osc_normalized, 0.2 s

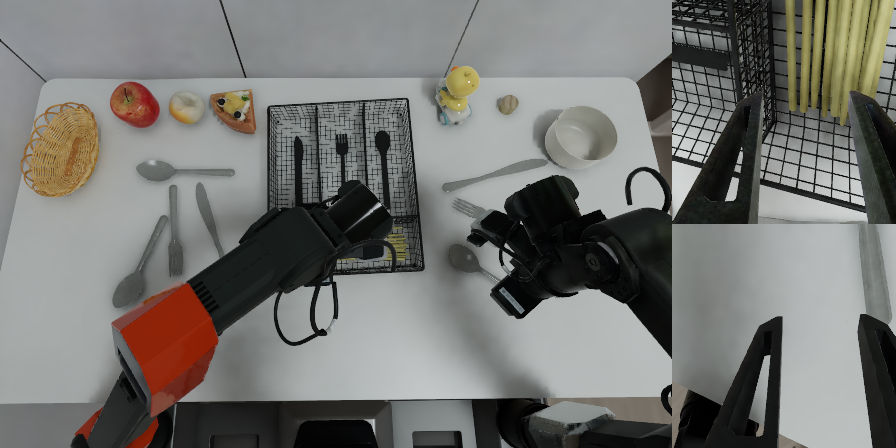R 220 -266 97, 0 0 -100, 63 -78 0, 26. L 297 24 81, 32 1 -95, -95 -3 -32, 30. Camera 147 1 699, 27 -1 -96, -2 -100 1

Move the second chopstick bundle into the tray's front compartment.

[0.000, 0.000, 0.000, 0.000, 0.000, 0.000, 0.43, -0.008, 0.087, 0.020, -0.024, 0.044, 0.073, 0.36]
